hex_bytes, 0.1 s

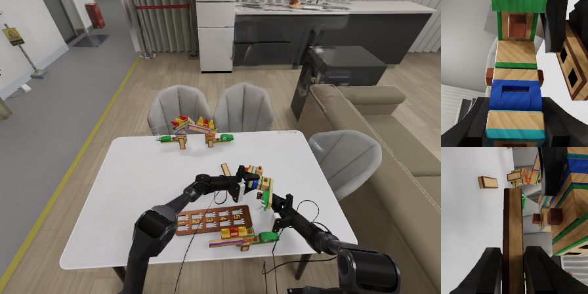R 219 754 415, -50 25 83, 8 -94 34, 16. L 146 698 466, 96 21 19, -13 93 -34, 31. Camera 907, 0 72 69, 100 0 0

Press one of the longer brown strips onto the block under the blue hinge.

8048127FD800800800FFF800800800800800800FFF
